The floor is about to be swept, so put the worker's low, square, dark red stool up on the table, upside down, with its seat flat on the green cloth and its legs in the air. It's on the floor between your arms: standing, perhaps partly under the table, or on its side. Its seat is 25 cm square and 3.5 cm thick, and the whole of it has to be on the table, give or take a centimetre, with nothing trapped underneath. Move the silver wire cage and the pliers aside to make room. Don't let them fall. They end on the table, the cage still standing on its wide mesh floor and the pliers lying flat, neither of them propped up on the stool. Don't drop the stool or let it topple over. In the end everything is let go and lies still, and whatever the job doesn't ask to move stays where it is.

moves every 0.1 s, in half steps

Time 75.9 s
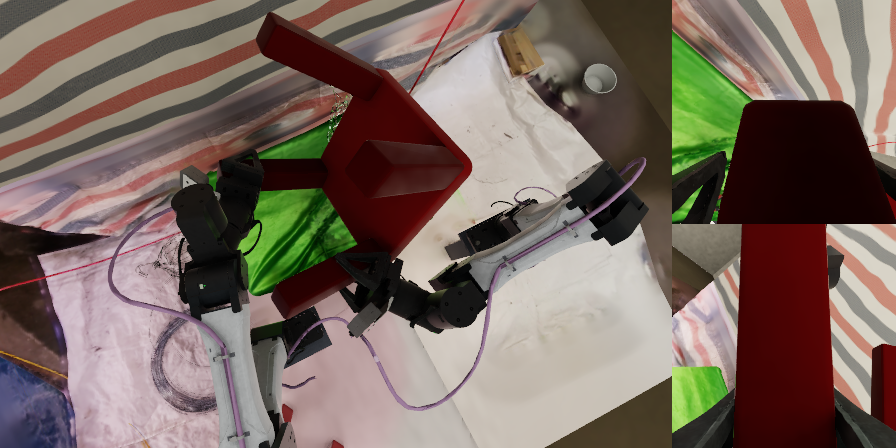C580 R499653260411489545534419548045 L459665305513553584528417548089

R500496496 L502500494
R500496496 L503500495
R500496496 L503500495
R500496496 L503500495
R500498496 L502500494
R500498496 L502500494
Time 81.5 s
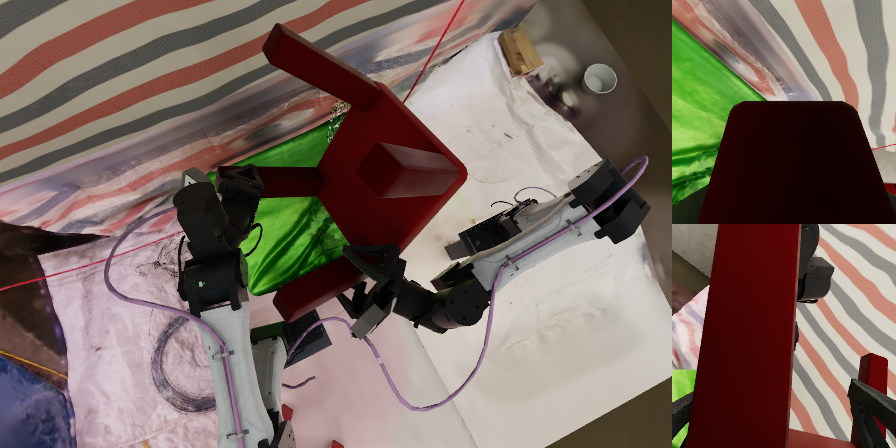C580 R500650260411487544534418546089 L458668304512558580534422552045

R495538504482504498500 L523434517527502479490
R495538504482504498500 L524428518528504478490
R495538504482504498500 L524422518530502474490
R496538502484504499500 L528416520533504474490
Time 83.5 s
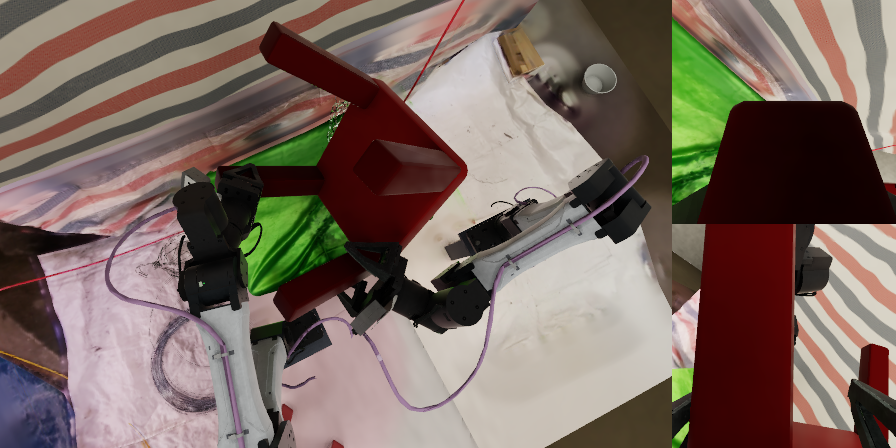C580 R500651261412489547536421549089 L458668304511558581532421552045

R492532495492498497500 L529414518534506476490
R493528496494498498500 L529414518534506476490
R493522496494498498500 L529414518534506476490
R494520494493498500500 L529418518532506475490
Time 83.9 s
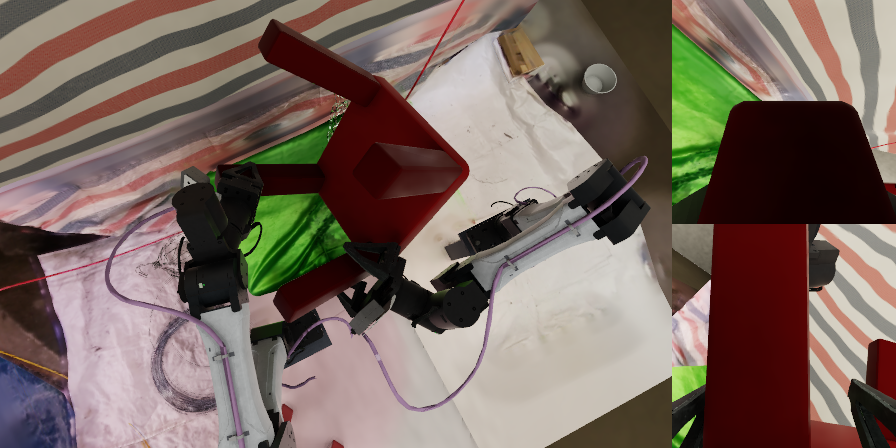C580 R500653261412490547535421550089 L459665304513555583531419549045

R494518494493498500500 L527426517528506478490
R494518494494498501500 L521440516522504481490
R495518497 L519456512516504482490
R495518497 L517462511513502482490
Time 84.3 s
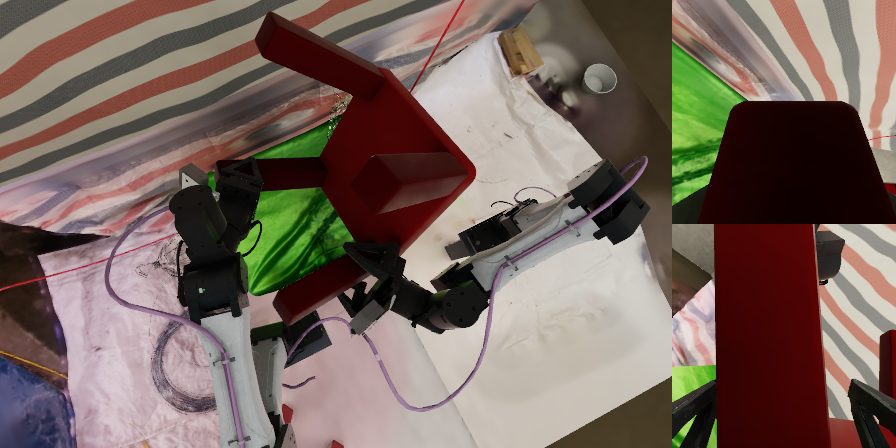C580 R500653261412490547535421550089 L460662305514550585530416544045

R495518497 L518462509513502482490
R496516495 L518464509512502481490
R494516494 L515464510512502481490
R494514494 L514464509511502483490
R495514497 L516464508511502483490
R522516483 L516464508511502483490
R548518469 L516464508511502483490
R557516465 L514466509511502483490
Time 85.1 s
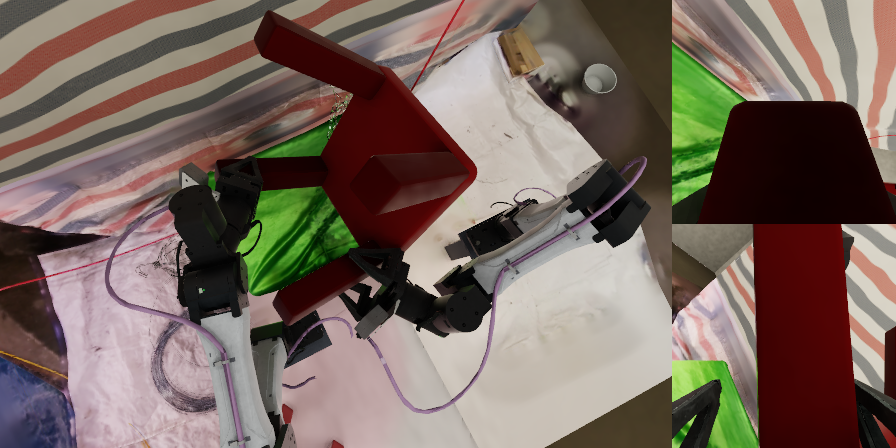C580 R503657258411492545532419550089 L460661305515549586530415544045

R571498467497500505500 L514466509511502483490
R579484477495502508500 L512468507511502486490
R572482479495502508500 L512468507511500486490
R574482481493502507500 L512468507511500486490
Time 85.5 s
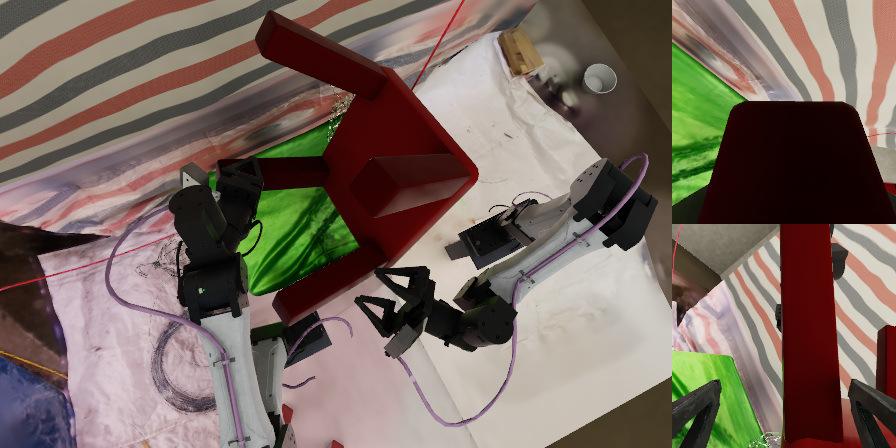C580 R514659251410491543531418549089 L461661305516549586529415543045

R578484481494504506500 L511468509511500486490
R572486484494504506500 L509468508511500486490
R548484495494504506500 L482476505509494501490
R523488508492506505500 L454482502506488516490
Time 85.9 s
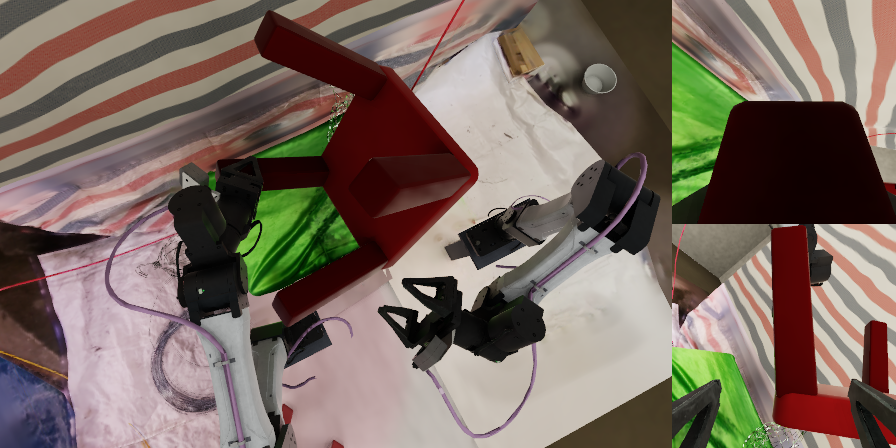C580 R523657248411490544533420549089 L460661305515549586530415543045

R509496508496504502500 L426486498504484531490
R503502502 L407490493502480542490
R501502498 L431488497501484532490
R502504497 L430492494499488532490
